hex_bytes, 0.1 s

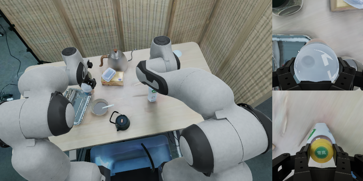R 98 853 520, 0 100 0, 63 0 -77, 37. L -321 949 547, 0 100 -1, 98 0 -18, 68. Camera 1096, -1 88 48, 100 1 0

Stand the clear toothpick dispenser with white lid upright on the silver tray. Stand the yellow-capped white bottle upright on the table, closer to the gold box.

7E6751802800800800FEA7C375E803800800800AC5
